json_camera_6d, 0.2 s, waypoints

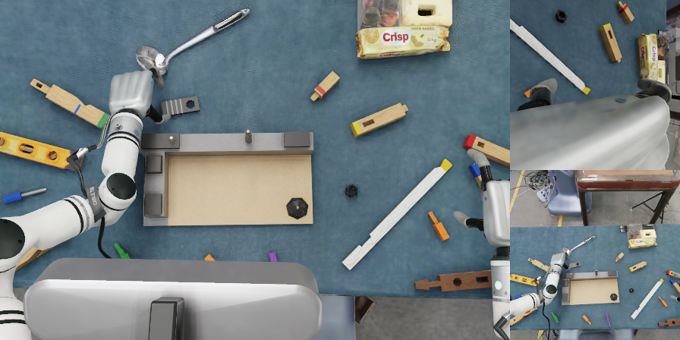R 375 30 956, -34 -35 87, 7 -93 -35, 106, tips 1 72 142, -5 164 144, -17 78 93, -35 75 87, -51 83 81. L -192 -144 1118, 49 4 87, -17 -97 15, 59, tips 1 82 131, 18 132 153, 18 80 75, 34 84 73, 51 87 68. Camera 1136, 0 -15 -99
{"right": {"position": [0.375, 0.030, 0.956], "rotation": [-0.937, 0.059, -0.344, 0.069, -0.935, -0.349], "gripper": 0.106, "thumb": [0.001, 0.072, 0.142], "index": [-0.005, 0.164, 0.144], "middle": [-0.017, 0.078, 0.093], "ring": [-0.035, 0.075, 0.087], "little": [-0.051, 0.083, 0.081]}, "left": {"position": [-0.192, -0.144, 1.118], "rotation": [-0.852, 0.224, 0.474, -0.174, -0.974, 0.149], "gripper": 0.059, "thumb": [0.001, 0.082, 0.131], "index": [0.018, 0.132, 0.153], "middle": [0.018, 0.080, 0.075], "ring": [0.034, 0.084, 0.073], "little": [0.051, 0.087, 0.068]}}

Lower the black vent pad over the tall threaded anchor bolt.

{"right": {"position": [0.375, 0.030, 0.956], "rotation": [-0.937, 0.059, -0.344, 0.069, -0.935, -0.349], "gripper": 0.106, "thumb": [0.001, 0.072, 0.142], "index": [-0.005, 0.164, 0.144], "middle": [-0.017, 0.078, 0.093], "ring": [-0.035, 0.075, 0.087], "little": [-0.051, 0.083, 0.081]}, "left": {"position": [-0.190, -0.142, 1.126], "rotation": [-0.852, 0.223, 0.474, -0.171, -0.974, 0.150], "gripper": 0.056, "thumb": [0.001, 0.081, 0.132], "index": [0.018, 0.132, 0.153], "middle": [0.018, 0.080, 0.075], "ring": [0.034, 0.084, 0.073], "little": [0.051, 0.087, 0.068]}}
